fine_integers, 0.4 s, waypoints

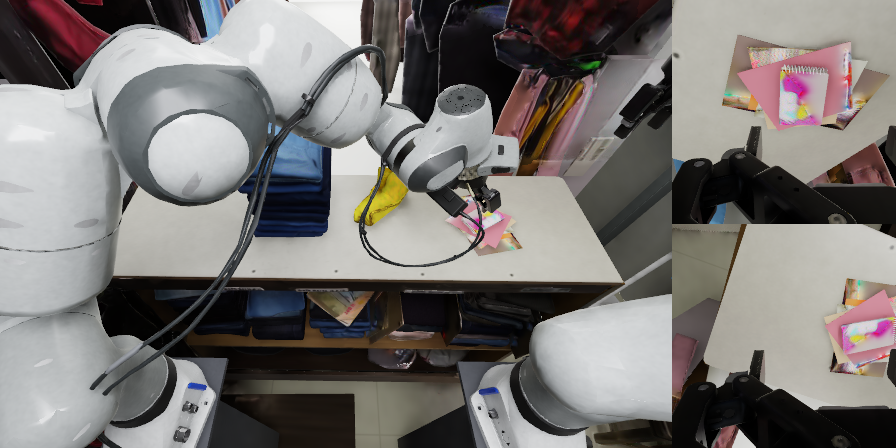R 429 -589 338, 0 0 -100, -34 94 0, 87. L 413 -317 162, 24 -40 -88, 86 51 0, 88. Camera -106 2 705, 63 2 -78, 1 -100 -1
42929,-58850,33838,5431,-30940,1,8717,41316,-31671,16236,13313,23455,-3328,8756

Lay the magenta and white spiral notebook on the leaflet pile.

done
